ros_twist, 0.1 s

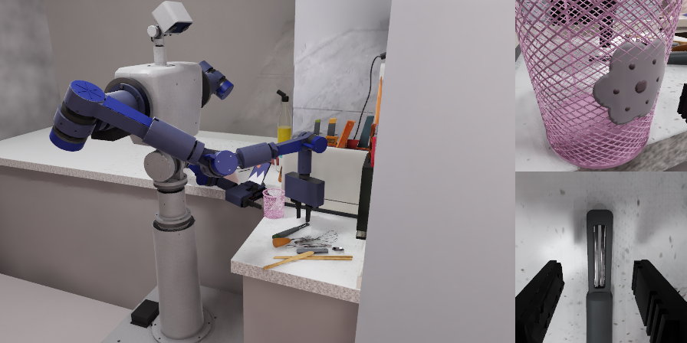R 483 81 43, 2 -2 -100, 89 -46 3, 35. L 319 154 41, 93 -35 -8, -35 -94 0, 82. Camera 756 -1148 670, -32 88 -34, 94 34 0

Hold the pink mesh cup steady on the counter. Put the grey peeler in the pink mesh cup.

right_twist: {linear: {x: 0.008, y: -0.003, z: -0.099}, angular: {x: 0.01, y: 0.02, z: -0.04}}
right_gripper: {position: 0.027}
left_twist: {linear: {x: 0.043, y: -0.019, z: -0.013}, angular: {x: -0.06, y: -0.02, z: 0.06}}
left_gripper: {position: 0.082}
